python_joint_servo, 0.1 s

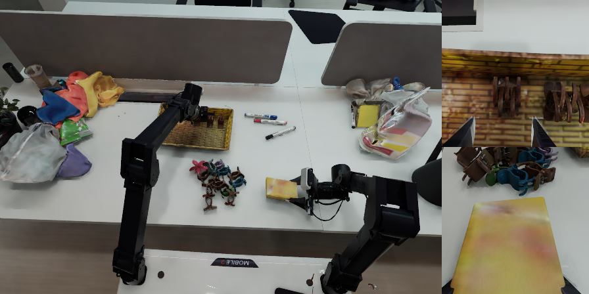R joints -9 101 46 -35 -68 -91, 284 -182 48, 13 91 -40, 99 -15 -2, 60. L joints -15 131 117 -37 -9 -10, 583 172 80, 60 -2 -80, -2 -100 1, 35. Camera -113 45 896, 56 2 -83, 5 -100 1
right.servo_j([-0.159, 1.768, 0.810, -0.610, -1.178, -1.586])
right.gripper.move(0.060)
left.servo_j([-0.269, 2.294, 2.040, -0.645, -0.163, -0.180])
left.gripper.move(0.035)

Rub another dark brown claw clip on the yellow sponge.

right.servo_j([-0.160, 1.751, 0.798, -0.577, -1.198, -1.551])
right.gripper.move(0.021)
left.servo_j([-0.338, 2.095, 1.841, -0.706, -0.200, -0.347])
left.gripper.move(0.040)
